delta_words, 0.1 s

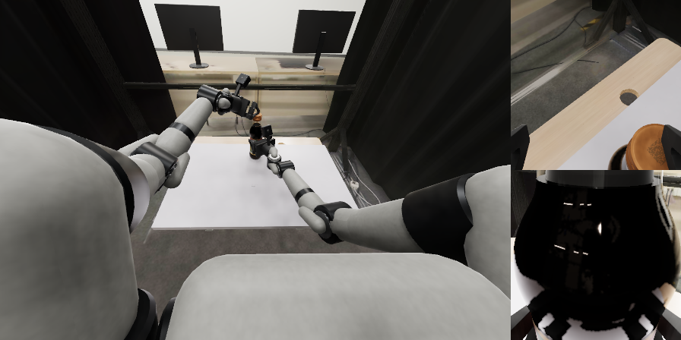R 15 467 654, -53 8 84, 84 0 54, 60. L -15 324 682, 57 47 67, 76 1 -65, 89. Base. Camera 572, 2 72 69, 100 -3 0

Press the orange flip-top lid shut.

R left 1 up 2 tipaway 0 close 40 L left 3 down 7 tipaway 0 open 1 B500500500
